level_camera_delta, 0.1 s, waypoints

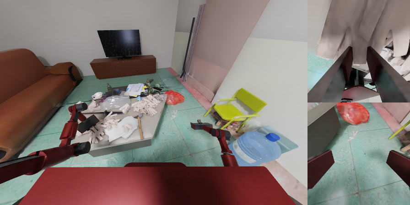R 433 769 537, 1 67 74, 100 -1 0, 91. L -581 751 451, 17 98 -5, 62 -7 78, 23. Base. Camera 809, -1 66 75, 100 1 0

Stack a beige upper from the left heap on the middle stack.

R500500500 L505492483499500500494 B500500500
